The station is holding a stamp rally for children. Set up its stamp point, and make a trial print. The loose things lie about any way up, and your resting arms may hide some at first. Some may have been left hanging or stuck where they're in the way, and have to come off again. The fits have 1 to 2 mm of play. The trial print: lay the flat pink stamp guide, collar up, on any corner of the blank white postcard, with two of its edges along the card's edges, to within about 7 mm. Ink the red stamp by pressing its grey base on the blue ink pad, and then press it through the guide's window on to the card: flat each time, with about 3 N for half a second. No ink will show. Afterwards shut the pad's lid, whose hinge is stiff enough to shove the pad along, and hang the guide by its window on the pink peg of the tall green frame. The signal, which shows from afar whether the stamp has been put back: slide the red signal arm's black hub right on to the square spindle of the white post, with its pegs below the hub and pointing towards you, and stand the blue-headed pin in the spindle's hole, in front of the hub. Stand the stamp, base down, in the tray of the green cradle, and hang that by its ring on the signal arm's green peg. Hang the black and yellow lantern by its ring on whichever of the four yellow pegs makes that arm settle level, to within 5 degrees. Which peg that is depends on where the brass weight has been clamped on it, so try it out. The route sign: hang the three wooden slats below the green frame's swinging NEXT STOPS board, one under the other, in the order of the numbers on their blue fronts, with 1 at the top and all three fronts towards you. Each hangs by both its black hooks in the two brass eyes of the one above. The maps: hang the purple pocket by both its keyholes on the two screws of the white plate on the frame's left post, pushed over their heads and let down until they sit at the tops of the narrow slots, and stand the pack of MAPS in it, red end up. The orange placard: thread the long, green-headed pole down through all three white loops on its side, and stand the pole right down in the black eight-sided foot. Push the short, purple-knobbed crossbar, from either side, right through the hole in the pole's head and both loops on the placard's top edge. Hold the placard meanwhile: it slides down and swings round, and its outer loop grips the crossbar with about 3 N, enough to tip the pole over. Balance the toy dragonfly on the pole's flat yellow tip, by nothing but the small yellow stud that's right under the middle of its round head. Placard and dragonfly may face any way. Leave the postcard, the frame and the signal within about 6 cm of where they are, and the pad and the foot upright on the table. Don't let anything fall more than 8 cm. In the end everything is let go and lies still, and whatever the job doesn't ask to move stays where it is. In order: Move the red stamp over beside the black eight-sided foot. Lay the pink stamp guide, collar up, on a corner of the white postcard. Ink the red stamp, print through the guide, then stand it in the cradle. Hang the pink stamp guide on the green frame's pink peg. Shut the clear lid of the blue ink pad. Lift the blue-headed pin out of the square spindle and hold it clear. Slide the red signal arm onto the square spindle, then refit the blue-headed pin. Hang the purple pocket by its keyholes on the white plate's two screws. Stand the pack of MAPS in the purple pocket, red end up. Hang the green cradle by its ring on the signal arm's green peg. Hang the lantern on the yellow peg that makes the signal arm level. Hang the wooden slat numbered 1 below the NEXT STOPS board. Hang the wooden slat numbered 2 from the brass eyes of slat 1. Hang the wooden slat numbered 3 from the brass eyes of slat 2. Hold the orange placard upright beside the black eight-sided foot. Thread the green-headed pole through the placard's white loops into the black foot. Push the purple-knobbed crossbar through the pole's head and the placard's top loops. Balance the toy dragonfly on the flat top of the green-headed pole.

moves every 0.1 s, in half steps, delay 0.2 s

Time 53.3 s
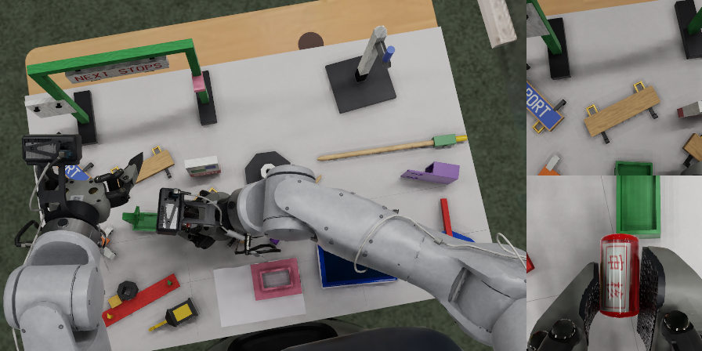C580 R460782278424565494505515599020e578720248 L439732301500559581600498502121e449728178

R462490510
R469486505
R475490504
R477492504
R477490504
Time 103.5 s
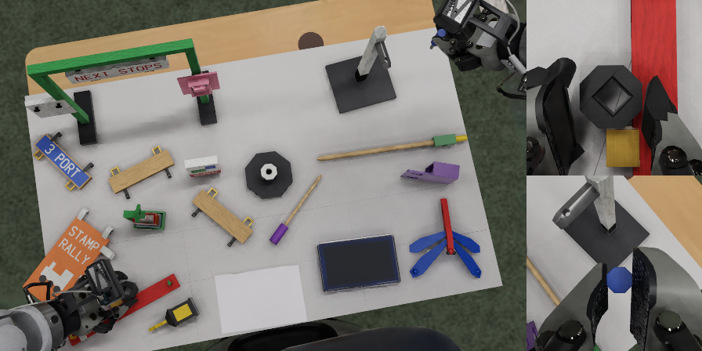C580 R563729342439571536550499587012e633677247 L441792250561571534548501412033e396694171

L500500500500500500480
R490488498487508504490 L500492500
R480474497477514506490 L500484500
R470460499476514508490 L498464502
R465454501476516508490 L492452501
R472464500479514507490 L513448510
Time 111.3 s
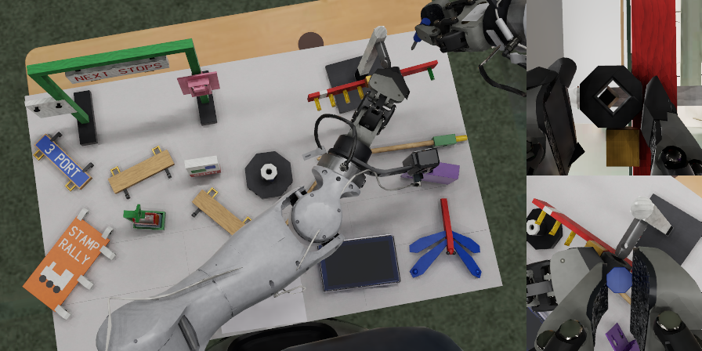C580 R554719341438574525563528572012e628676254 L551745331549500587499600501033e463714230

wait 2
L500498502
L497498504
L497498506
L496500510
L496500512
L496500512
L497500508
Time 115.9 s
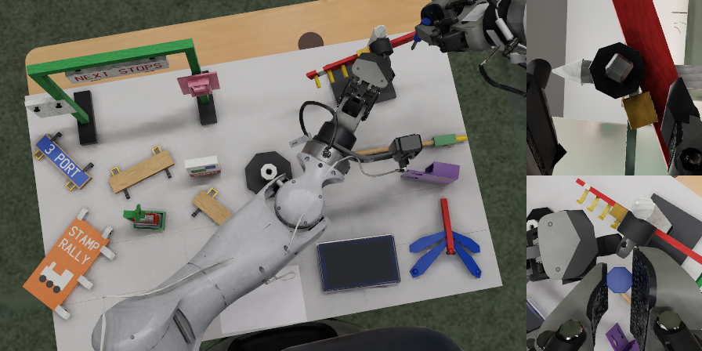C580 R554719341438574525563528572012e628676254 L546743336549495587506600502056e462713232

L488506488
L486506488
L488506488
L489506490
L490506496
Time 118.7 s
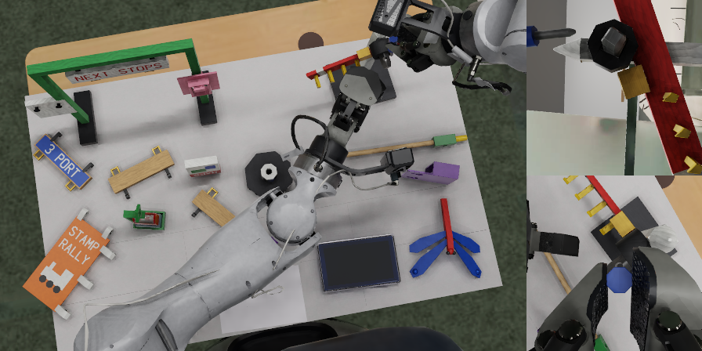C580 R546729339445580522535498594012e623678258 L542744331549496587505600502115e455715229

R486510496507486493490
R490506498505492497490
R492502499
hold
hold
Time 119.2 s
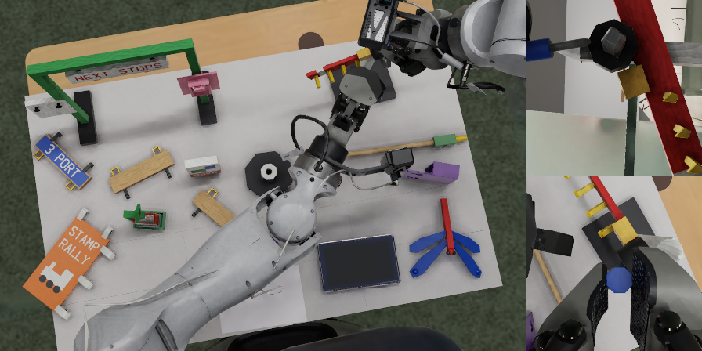C580 R544731339447582522527492596012e622678259 L542744331549496587505600502115e455715229

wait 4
R500504498498502500490
R500508498496504499490
R502510498
R502510498
R504506501
R504502501
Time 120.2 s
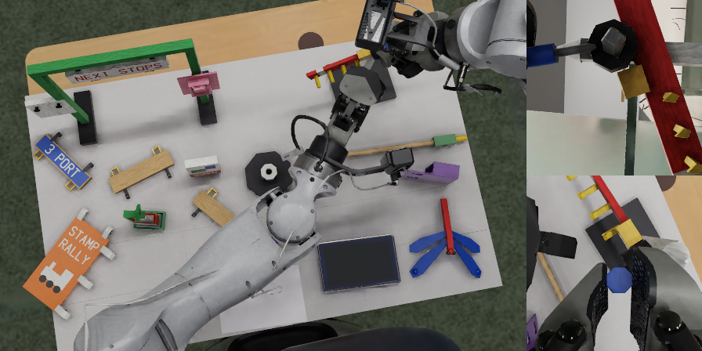C580 R543732338447582521527493596012e621679259 L542744331549496587505600502115e455715229

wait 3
R504502503
R506504503496502499490
R504508503
R500508502
R500510500
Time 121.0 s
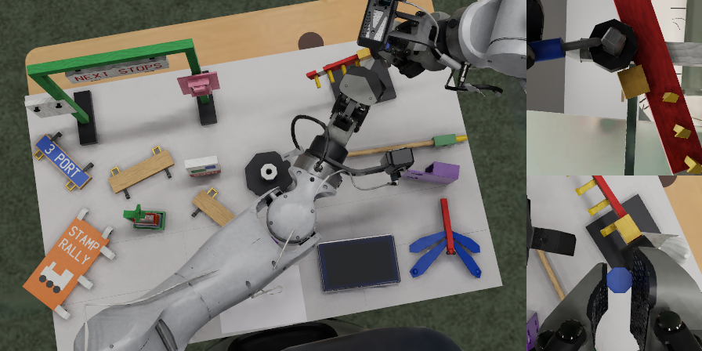C580 R544733339447583521528494596012e621679259 L542744331549496587505600502115e455715229

R502512498
R500510498
R500506498
R502504498
R500504498
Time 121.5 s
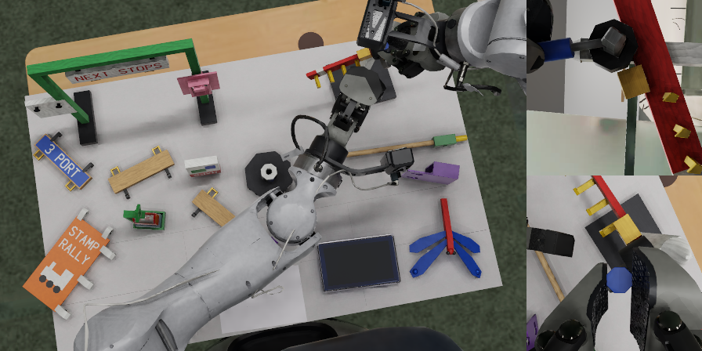C580 R544735339447582520528494596012e621679260 L542744331549496587505600502115e455715229

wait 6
R502506500
R504510503
R504512503
R504512503
R502508502
R502508502
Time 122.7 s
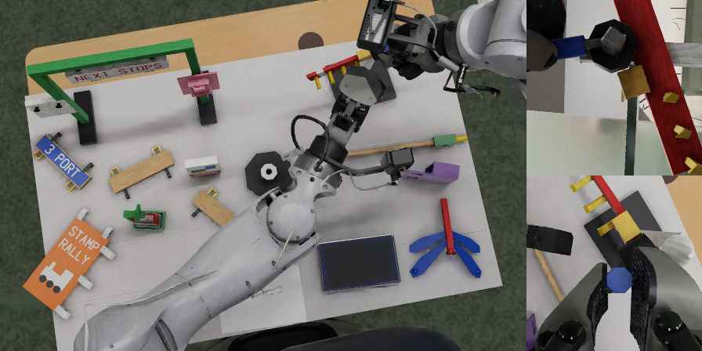C580 R545737339448583520528495596012e621680260 L542744331549496587505600502115e455715229

R502510502
R502506502
R502500502502500502519
R500498502502500502519
R502498500500500502515
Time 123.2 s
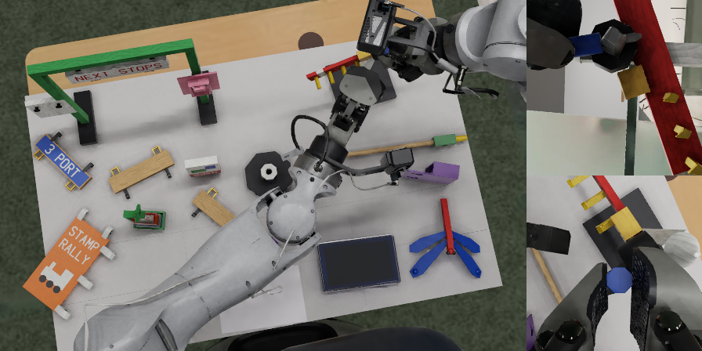C580 R545739339448583520528495596012e620681259 L542744331549496587505600502115e455715229

R500496502
R500496502
R500496502
R500496502
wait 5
R504492499
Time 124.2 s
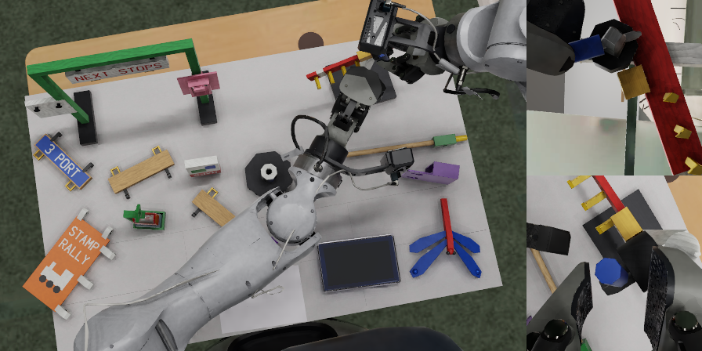C580 R545739339447582520528495596029e621681259 L542744331549496587505600502115e455715229

R509486497
R517476495
R522470491
R528458490502500498537
R532452489502500498537
R521468495500500498524
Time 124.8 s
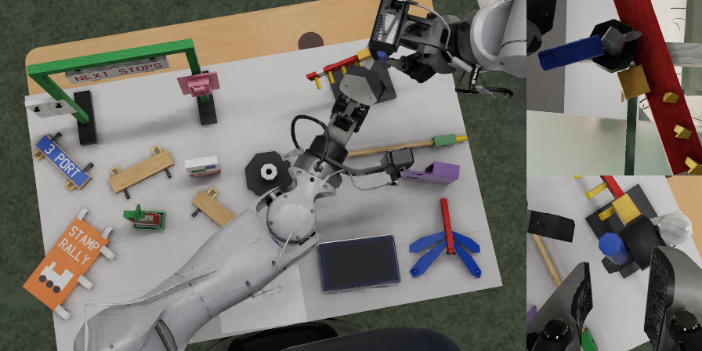C580 R548734338447582520528495596036e623679258 L542744331549496587505600502115e455715229

R510490500500500500505
hold
hold
hold
hold
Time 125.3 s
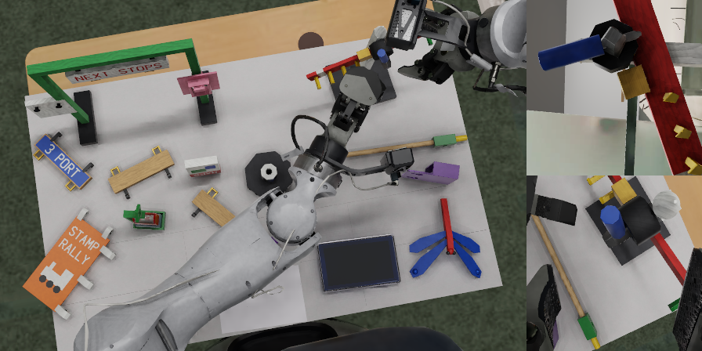C580 R552728337447582520528495596066e626677255 L542744331549496587505600502115e455715229

R515524484500498502510
R531544470499496504510
R540552464497496504507
R540552464497498506500
R538554462499498506500
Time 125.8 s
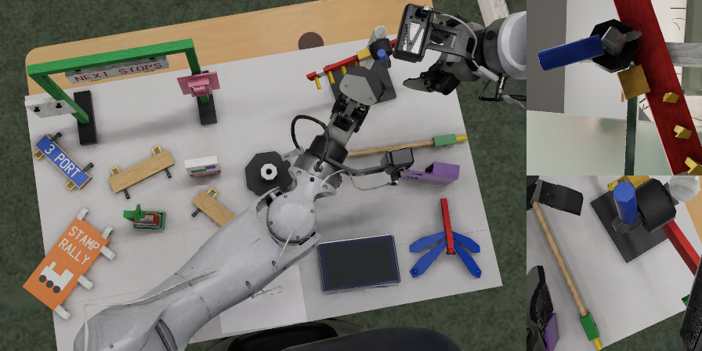C580 R555733333444581519526495596075e629677252 L542744331549496587505600502115e455715229

R540556462
R539554460498498502500
R539554460497496504500
R538554462
R538554464497498504500
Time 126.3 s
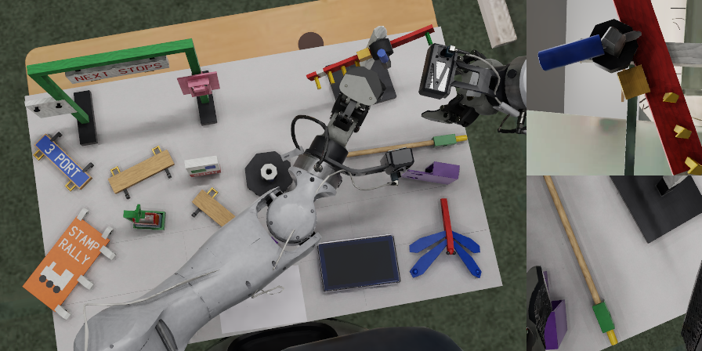C580 R563744326440578518524496597076e635679244 L542744331549496587505600502115e455715229

R538554462
R540556462498498502500
R538556462497498504500
R540556462
R541554460496498501500
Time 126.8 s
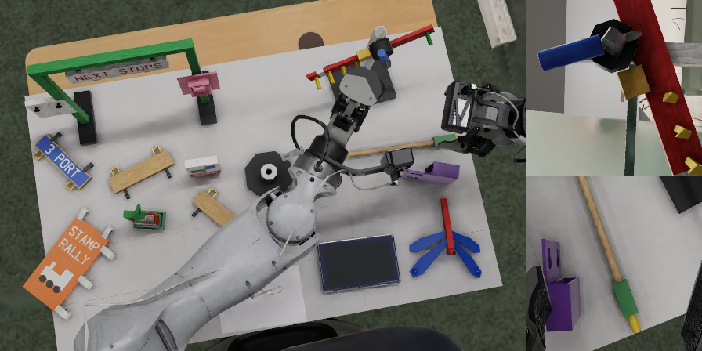C580 R573758316437576516521497598076e638679237 L542744331549496587505600502115e455715229

R538552462497498504500
R538554464497498504500
R536552463497498504500
R524532477
R519528481
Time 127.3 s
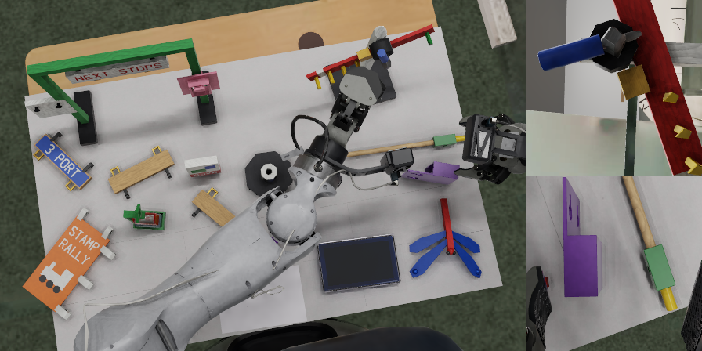C580 R582771307433573513519499598076e640680234 L542744331549496587505600502115e455715229

R517524484500498502500
R517526480
R512522486500498502500
R506518487
R506516489
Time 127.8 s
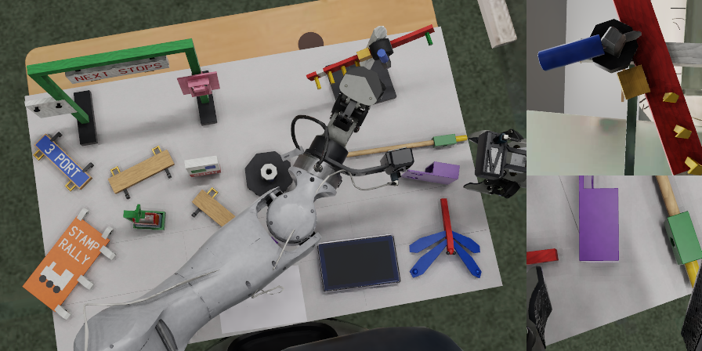C580 R587777303432572512517500598076e640681233 L542744331549496587505600502115e455715229

R506512491498498502500
R505512493
R505512493
R504512490500500502500e496496510
R501508494e498494510
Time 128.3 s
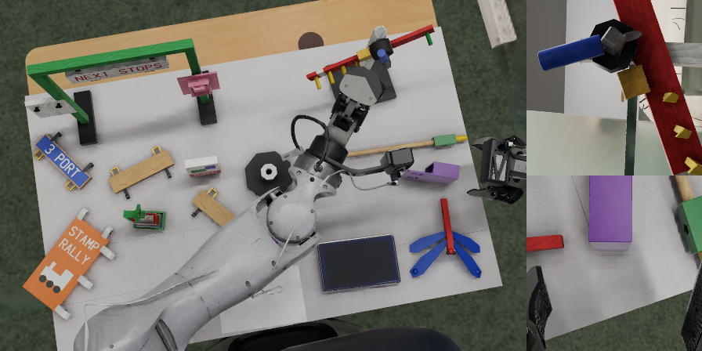C580 R589780301431572511516500599076e639682233 L542744331549496587505600502115e455715229

hold
R497496506
hold
hold
R494524501500500500473
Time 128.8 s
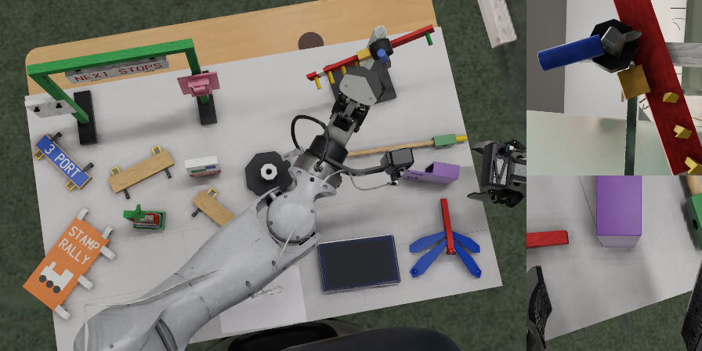C580 R589781300431571511516501599076e639682234 L542744331549496587505600502115e455715229

R492542501500500500473
R489546494500500502483
R484534497
R482526499
R480518501
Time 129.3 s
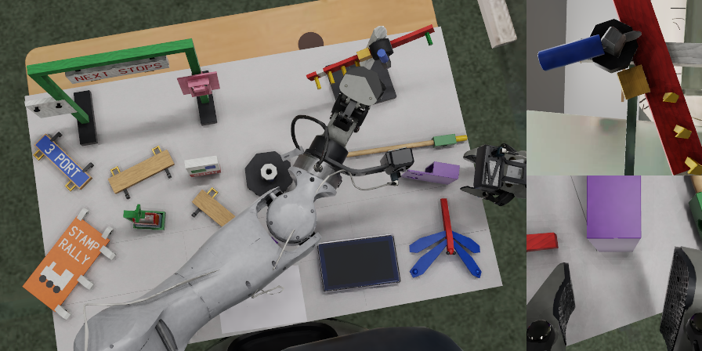C580 R588788300430571512517500599049e637686236 L542744331549496587505600502115e455715229

R484516499
R488514500
R490514500
R492510499
R490510498
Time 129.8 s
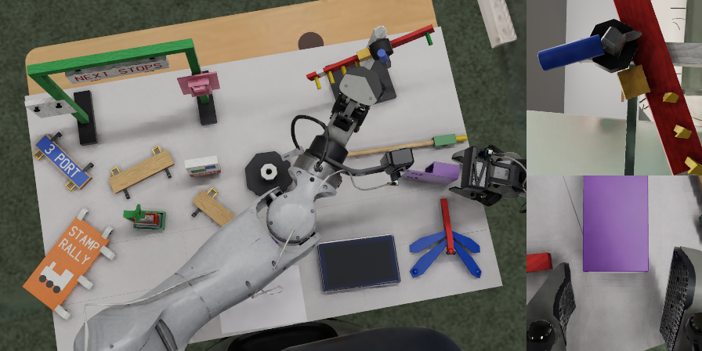C580 R584791301430570512517500599049e634689238 L542744331549496587505600502115e455715229

R490512498
R492510499
R496506497
hold
hold
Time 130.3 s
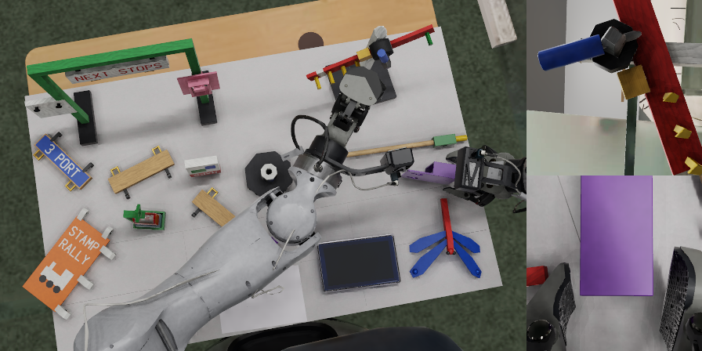C580 R582793301430570512517500599049e633690239 L542744331549496587505600502115e455715229

hold
R500500500500500500460
R500500500500500500460
R500500500500500500472
R500500500500500500482
R500500502500500500482
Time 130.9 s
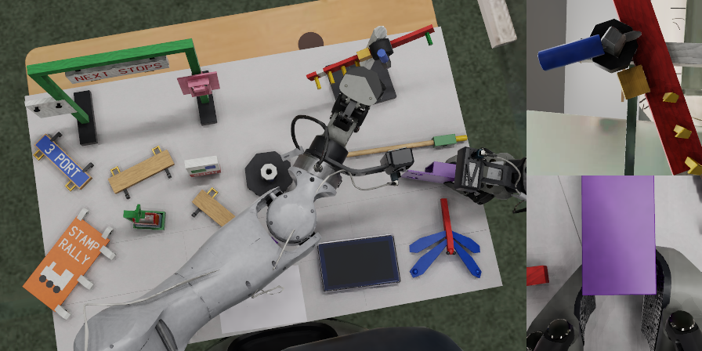C580 R582794301430570512517500599026e633690239 L542744331549496587505600502115e455715229

R500500502500500500482
R500492500 L487496490499514506463
R500484500 L475494480498526514463
R502464500 L457490479499530518475
R504448503 L458486473499532518494
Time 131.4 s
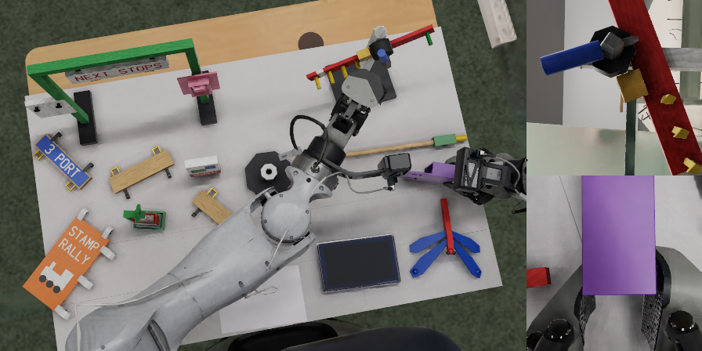C580 R582793300430571512517500599026e633690239 L542745329555498584502600501094e451715229

R479450503508486503490 L454486470497530516500
R455460503513474506490 L450486468497530516500
R437464502515472508490 L450486468499530516500
R431462501515472510490 L450486470499528516500
R449472502511480508490 L465490478500518510500
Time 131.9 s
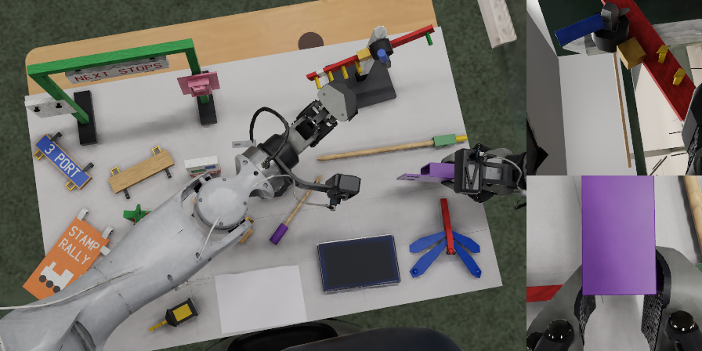C580 R577784300428569507505495600026e636686238 L531742321576510565487599500079e429708229

R449472502509482506490 L467490481500516510500
R441468499511478506490 L466492470498522512500
R437466500511478508490 L461490480498518512500
R439466502509480507490 L463490480498518512500
R435464500509478507490 L464490472498522512500
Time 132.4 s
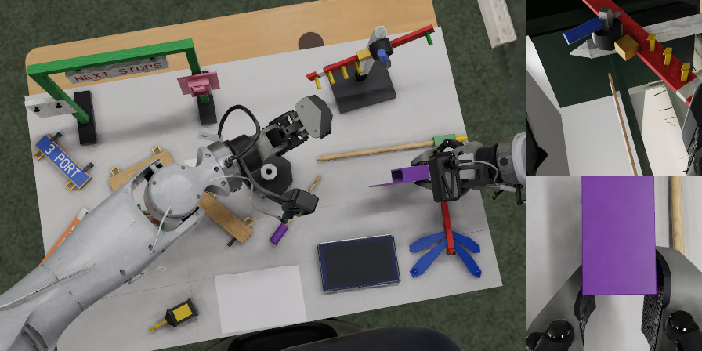C580 R564778299424565499487486598026e634686241 L522741314585519550477597502079e418701229

R433462500511478508490 L459490475500520510500
R433464500511480506490 L459490477500520510500
R431462499511478506490 L462490474498520512500
R431462499511478506490e479494533 L461488478498518512500
R431462499511480508490e476492535 L463490476498520512500
